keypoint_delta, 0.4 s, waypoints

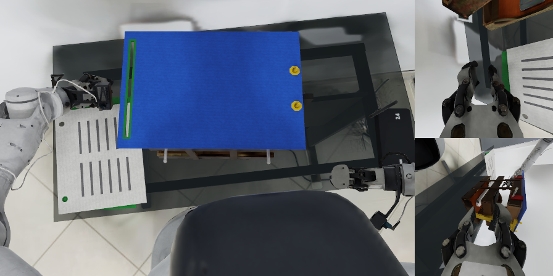R 325 832 65, -92 39 2, -39 -91 14, 39. L -298 905 348, 56 65 51, 0 62 -79, 21. Camera 1056, 0 98 20, 100 0 0

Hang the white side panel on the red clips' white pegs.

R500500500502504499498496501 L519504547410557439414579461
